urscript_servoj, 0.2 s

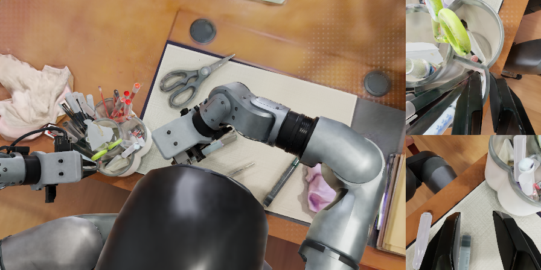R joints -99 -26 82 0 44 13 61, 145 92 107, -54 43 -72, 64 76 -3, 28. L joints 84 62 48 -28 -29 -21 -50, 68 231 81, 26 -56 -79, -92 -38 -4, 7. Camera 103 15 705, 16 5 -99, 33 -94 0
servoj([-1.7200, -0.4595, 1.4387, 0.0012, 0.7673, 0.2206, 1.0675]) # right
rq_move(168) # right
servoj([1.4701, 1.0889, 0.8407, -0.4951, -0.5106, -0.3735, -0.8751]) # left
rq_move(232) # left

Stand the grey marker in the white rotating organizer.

servoj([-1.9213, -0.2738, 1.5627, -0.0527, 0.8612, 0.4805, 0.9143]) # right
rq_move(237) # left
